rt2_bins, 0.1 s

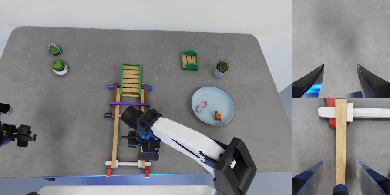R 228 -51 57, 0 0 -100, 0 100 0, 43. L 219 340 197, 41 -7 -91, -14 -99 1, 47. Camera 3 -1 842, 48 -7 -88, -1 -100 8

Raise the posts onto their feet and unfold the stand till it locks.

0 128 128 124 128 128 128 128 128 128 128 128 128 128 111
